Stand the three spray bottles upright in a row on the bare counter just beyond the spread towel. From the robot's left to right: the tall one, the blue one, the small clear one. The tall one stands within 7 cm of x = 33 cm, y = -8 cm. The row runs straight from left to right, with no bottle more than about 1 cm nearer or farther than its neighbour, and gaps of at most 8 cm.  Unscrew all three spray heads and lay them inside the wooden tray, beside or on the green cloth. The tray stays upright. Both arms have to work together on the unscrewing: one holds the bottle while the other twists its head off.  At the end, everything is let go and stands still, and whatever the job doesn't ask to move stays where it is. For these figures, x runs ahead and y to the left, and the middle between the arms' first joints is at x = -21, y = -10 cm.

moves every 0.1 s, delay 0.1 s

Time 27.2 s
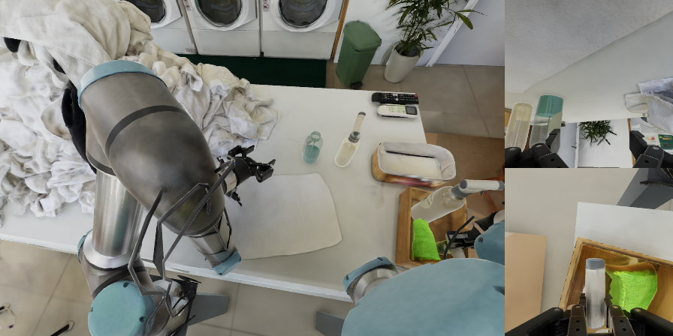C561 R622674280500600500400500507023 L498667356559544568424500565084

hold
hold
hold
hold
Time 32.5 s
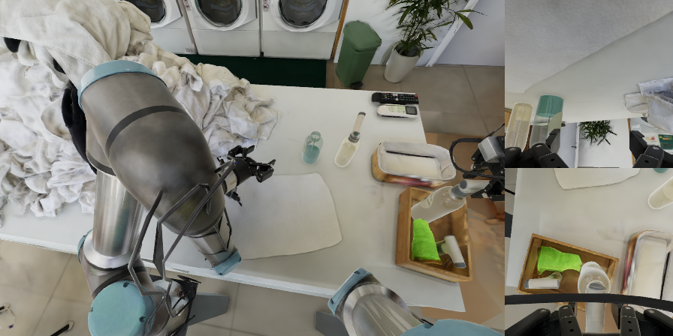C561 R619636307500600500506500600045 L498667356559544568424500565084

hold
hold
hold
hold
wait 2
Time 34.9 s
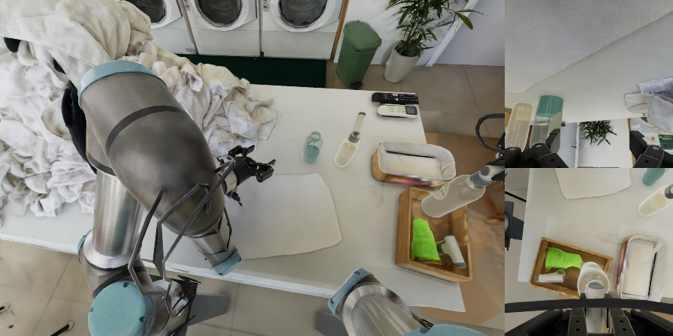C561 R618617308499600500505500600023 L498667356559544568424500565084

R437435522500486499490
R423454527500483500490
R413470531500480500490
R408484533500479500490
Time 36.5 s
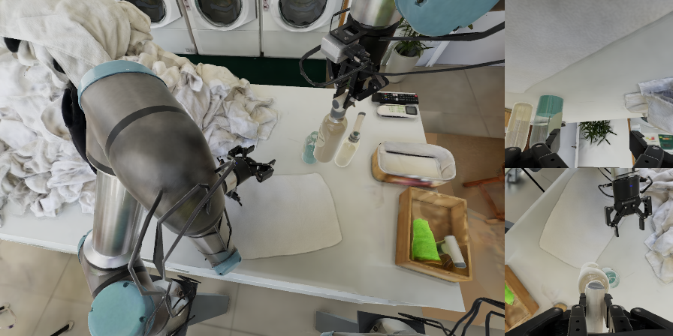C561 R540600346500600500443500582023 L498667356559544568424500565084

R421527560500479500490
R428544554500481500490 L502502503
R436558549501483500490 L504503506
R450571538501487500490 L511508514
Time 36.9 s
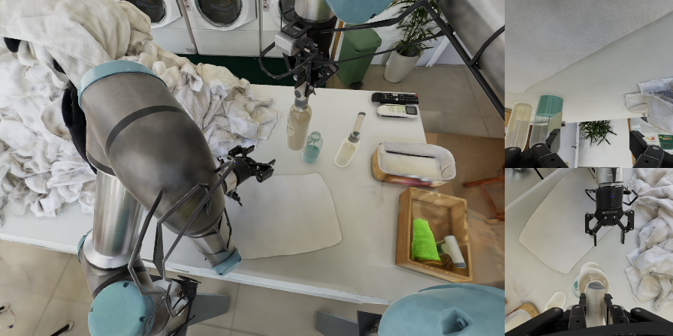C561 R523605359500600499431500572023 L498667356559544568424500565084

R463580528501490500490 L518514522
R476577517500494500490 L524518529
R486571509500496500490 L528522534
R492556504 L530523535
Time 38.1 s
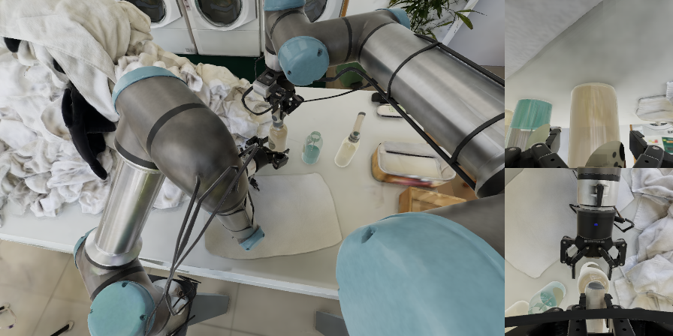C561 R510637370500600500422500563023 L511677372559544568424500565084

hold
hold
hold
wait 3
L500500500500500500460
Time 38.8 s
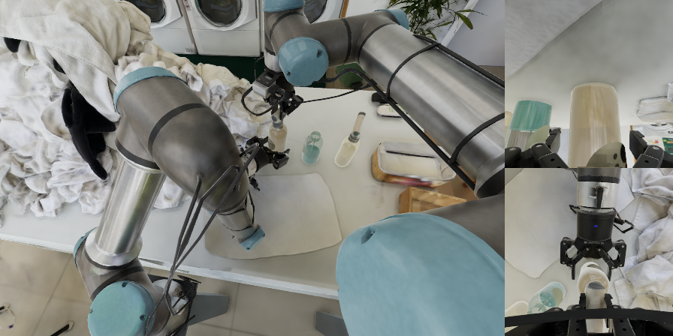C561 R509637369500600500422500563023 L511677372559544568424500565084

L501500499500500500460
L501500499500500500460
hold
L501500499500500500460
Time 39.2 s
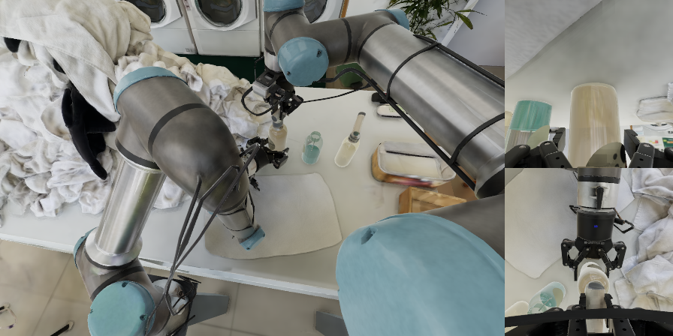C561 R509637369500600500422500563023 L511677372559544568424500566067

L500500500500500500460
L500500500500500500460
L500500500500500500460
R500500501500492500490
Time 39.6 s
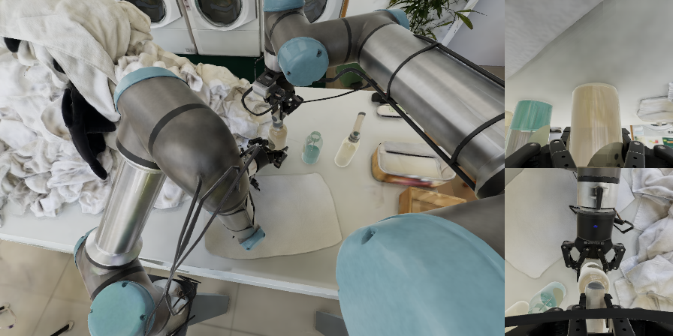C561 R509637369500600500422500563023 L511677372559544568424500565059

R500500501500484500490
R500499501500467500490
R500499501500453500490
R500499501500442500490
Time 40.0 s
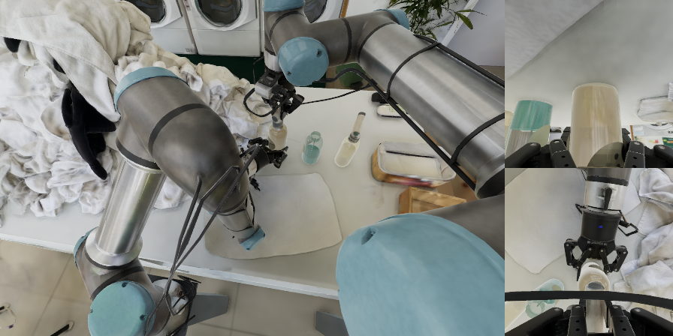C561 R509637369500600500415500552023 L511677372559544568424500565059

R500499501500434500490
R500499502500430500490
R500499502500427500490
R500498502500426500490
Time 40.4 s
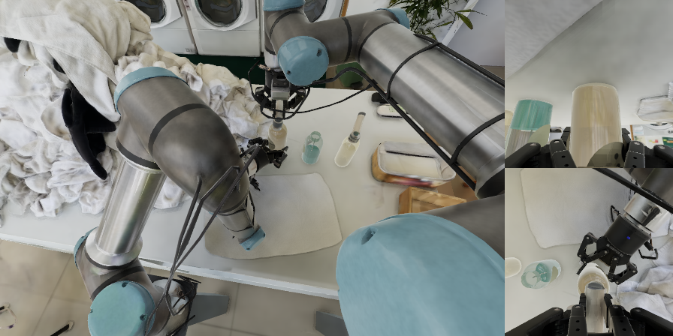C561 R510637369500600500400500503023 L511677372559544568424500565059

R500497502500425500490
R500495501500426500490
R499493501500427500490
R499490501500431500490
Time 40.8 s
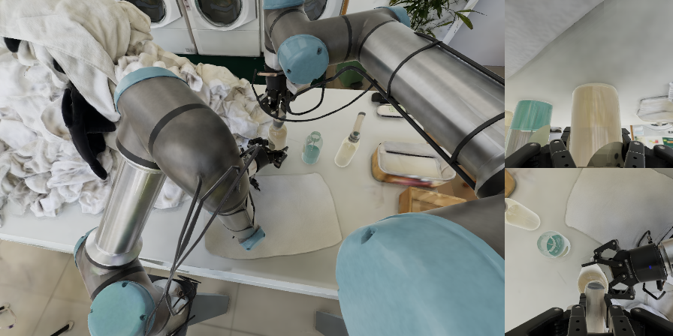C561 R510636370500600500417500444022 L512677372559544568424500565059

R499486500500435500490
R499482500500444500490
R499480500500452500490
R499482499500465500490
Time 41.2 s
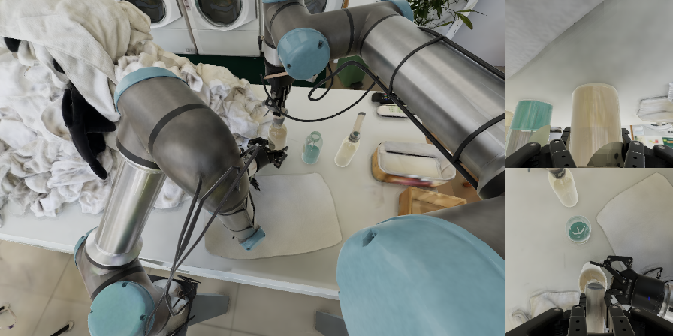C561 R510633370500600500459500409022 L512677372559544568424500565059

R499485500500475500490
R500490500500485500490
R500494500500491500490
R500497500500495500490
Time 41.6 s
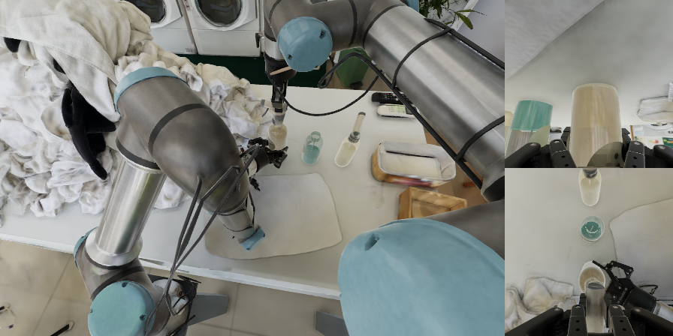C561 R509629370500600500482500402022 L512677372559544568424500565059

hold
hold
hold
hold
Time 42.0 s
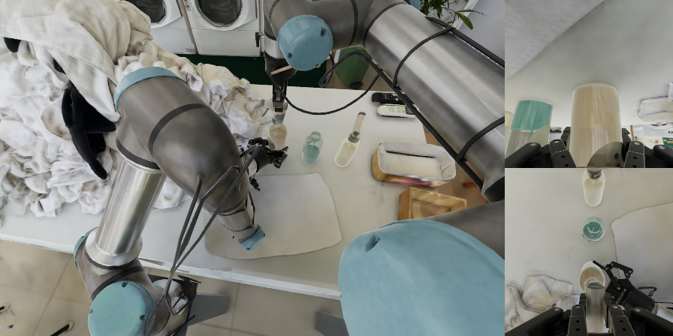C561 R509629370500600500485500401022 L511677372559544568424500565059

R501495500
R501490499
R514488493501499500490 L500500500500500500518
R526487486501498500490 L500500500500500500518
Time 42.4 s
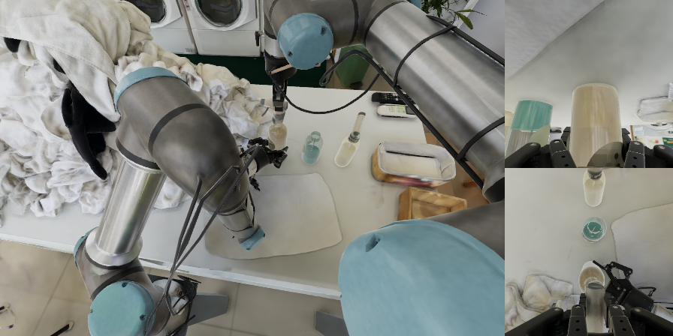C561 R510628370500600500485500401022 L511677372559544568424500566059

R546493475502497500490 L500500500500500500518
R562500466503495501490 L500500500500500500518
R574508459504494501490 L497498497500500500518
R582514455505493501490 L494496494
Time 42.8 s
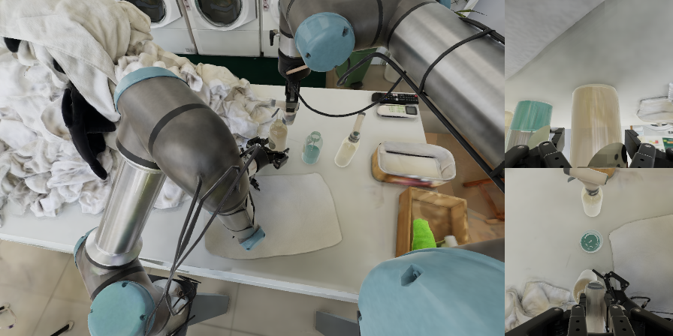C561 R519625365500600502488501401022 L511677372559544568424500565076

R586518452505493501490 L486490484
R588521451505493500490 L480483476
R589523450505492500490 L472477466
R590524449505492500490 L465472459
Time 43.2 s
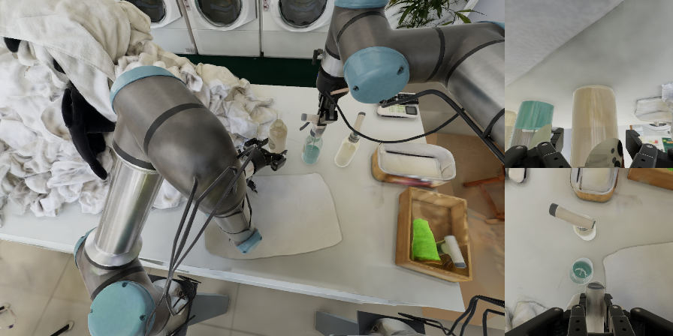C561 R540629354499600506494506400022 L509676369559545568424500566077

R590524449505492500490 L463471457
R590524449504492500490 L463471457
R589524449504493500490 L470475465
R589524450504493500490 L476480472
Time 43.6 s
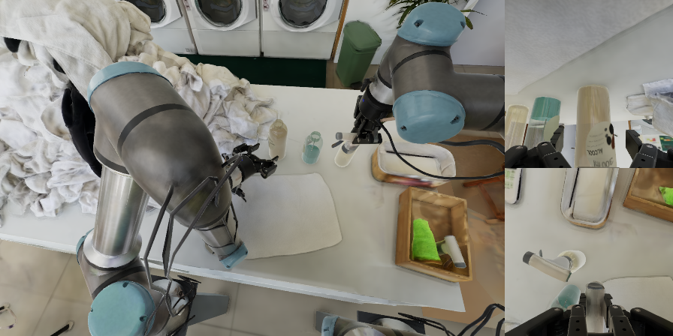C561 R562634342498600510501510400022 L500669359559545568424500566077

R589524450505493500490 L485486482
R589524450505492500490 L491491489
R589524450505492500490 L495495494
R589525449505492500490 L498497497
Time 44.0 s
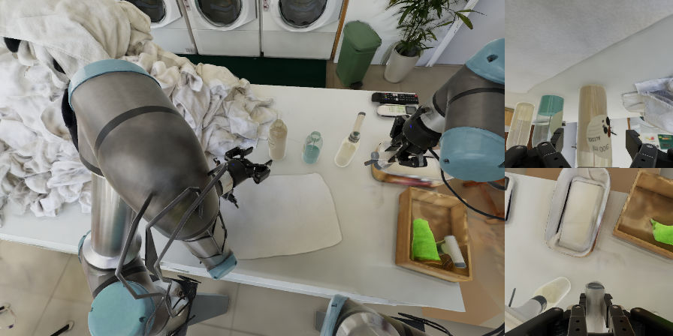C561 R583639330497599513507513401022 L496666354559545568424500566077

R588527450505493500490 L499498499
R588530450505493500490
R583539453505493499490
R579548455504493499490
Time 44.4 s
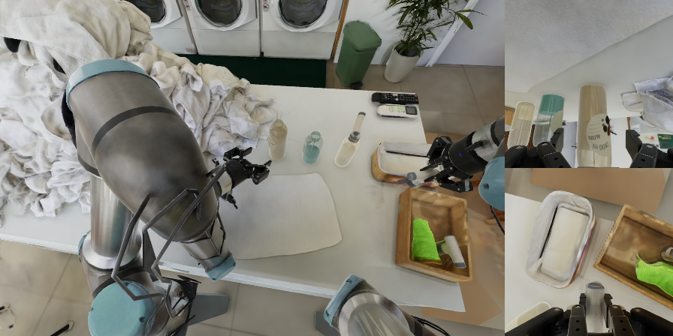C561 R605645318496598517514518403022 L495665353559544568424500566077

R558560466503495499490
R539571476502497500490
R521568486
R510563492
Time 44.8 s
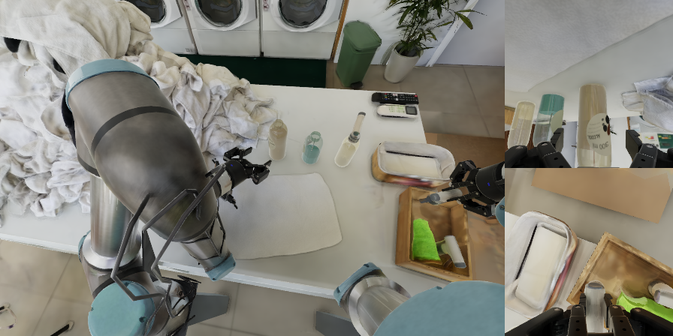C561 R620656310496598520518520404022 L495665353559544568424500566077

R503550496
R501538497
R500525498
R499516499
